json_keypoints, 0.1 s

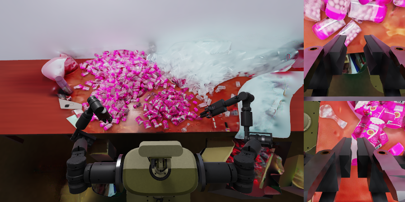R 468 -356 101, 0 59 -81, 100 -1 0, 7. L 420 391 106, 4 -2 -100, -9 -100 1, 24. Camera -116 18 1269, 53 2 -85, 0 -100 -2
{"right": {"points": [467.1, -427.0, 197.6, 454.3, -356.2, 100.6, 481.0, -356.5, 100.5]}, "left": {"points": [415.8, 393.2, 225.4, 418.4, 369.4, 105.8, 422.4, 413.0, 105.2]}}

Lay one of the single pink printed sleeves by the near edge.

{"right": {"points": [450.4, -428.4, 192.0, 441.4, -357.8, 94.8, 461.4, -358.1, 94.8]}, "left": {"points": [422.6, 352.6, 228.9, 426.5, 325.8, 109.9, 437.3, 369.2, 108.9]}}
